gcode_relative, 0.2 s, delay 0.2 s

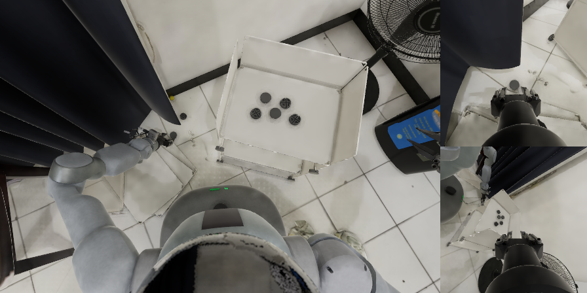R 257 -431 776, 74 51 -45, 56 -9 82, 30. L 506 272 36, 44 -26 -86, -51 -86 -1, 52. Camera 136 5 1243, 24 -1 -97, -4 -100 0

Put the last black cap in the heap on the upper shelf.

T2 G91 G1 X6.9 Y-3.4 Z-8.5 A0.0 B0.0 C0.0 S50.1
